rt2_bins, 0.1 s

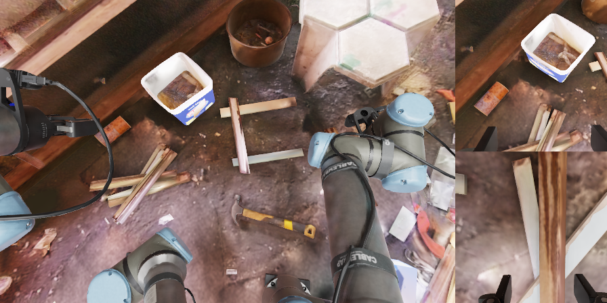R 441 -397 108, -8 -3 -100, 43 -90 -1, 63. L 374 294 421, 47 -2 -88, -1 -100 2, 87. Camera 204 -85 914, 27 10 -96, 13 -99 -7

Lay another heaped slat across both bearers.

0 128 125 123 128 128 128 73 128 128 128 128 128 128 1
